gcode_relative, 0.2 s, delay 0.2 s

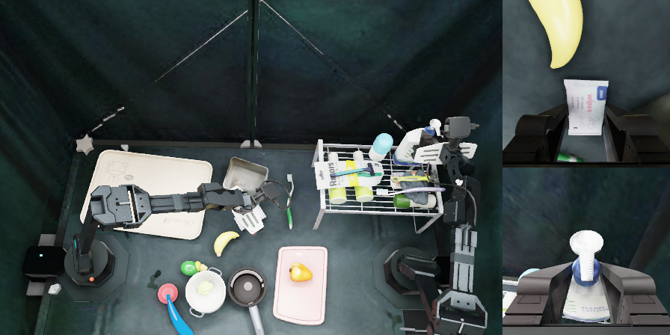R 301 -464 316, 90 11 -41, 12 -99 0, 28. L 156 5 16, 11 -17 -98, 84 54 0, 41. Camera -297 3 1304, 44 0 -90, 3 -100 1

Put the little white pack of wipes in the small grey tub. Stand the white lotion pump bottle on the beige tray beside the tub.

T1 G91 G1 X0.0 Y0.0 Z0.0 A0.0 B0.0 C0.0 S21.7
T2 G91 G1 X-8.7 Y-2.3 Z23.6 A-0.4 B1.1 C1.0 S34.3
